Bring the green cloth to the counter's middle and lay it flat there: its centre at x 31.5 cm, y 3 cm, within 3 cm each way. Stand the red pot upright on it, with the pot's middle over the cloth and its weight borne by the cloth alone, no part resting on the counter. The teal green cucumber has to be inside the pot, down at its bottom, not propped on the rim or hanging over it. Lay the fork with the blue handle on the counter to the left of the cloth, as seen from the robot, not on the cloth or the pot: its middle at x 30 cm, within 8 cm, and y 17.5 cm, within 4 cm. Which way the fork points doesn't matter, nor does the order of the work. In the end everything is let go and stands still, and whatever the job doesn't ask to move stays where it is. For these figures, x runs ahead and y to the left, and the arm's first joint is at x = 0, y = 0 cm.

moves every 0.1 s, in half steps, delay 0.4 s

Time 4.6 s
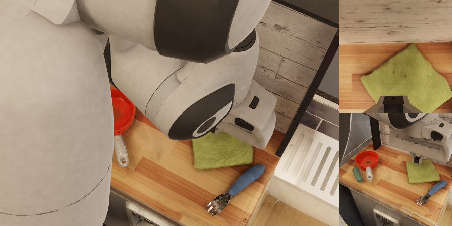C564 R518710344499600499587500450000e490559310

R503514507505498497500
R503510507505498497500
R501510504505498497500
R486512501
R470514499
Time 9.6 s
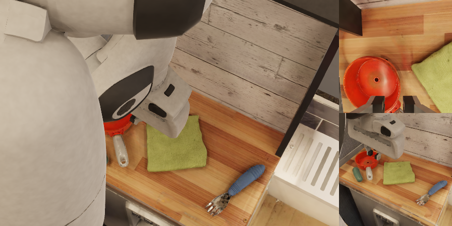C564 R481705350483598498584514448020e480555306

hold
R499502496
R499502496
hold
hold
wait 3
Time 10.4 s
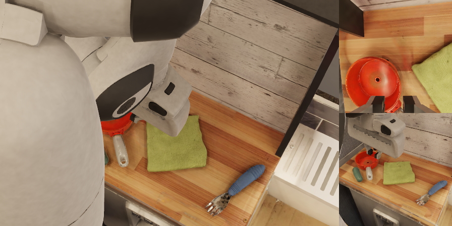C564 R481705350482598499585514449020e480554305

hold
R503500507502486500500
R506502513504472499500
R507502518506458499500
R510504522508452499500
R513504521506464501500
R514506515504480501500
R512508510502490502500
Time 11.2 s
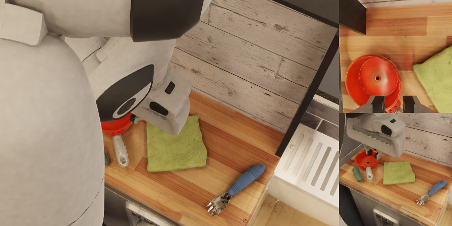C564 R480705350483599498589515458020e480554305

R508508510500494502500
R506528509498496502500
R504548509494496501500
R505560507492498501500
R505568507492500499500
